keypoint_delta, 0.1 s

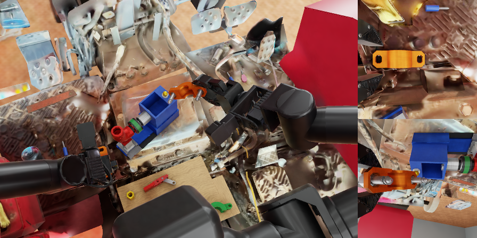R 61 848 517, -57 54 62, -43 -84 34, 38. L -249 1105 352, -8 96 27, 96 0 27, 50. Camera 1167, 0 90 44, 100 0 0

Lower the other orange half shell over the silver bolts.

R500500500484468513517532487 L498503501504502498496502494
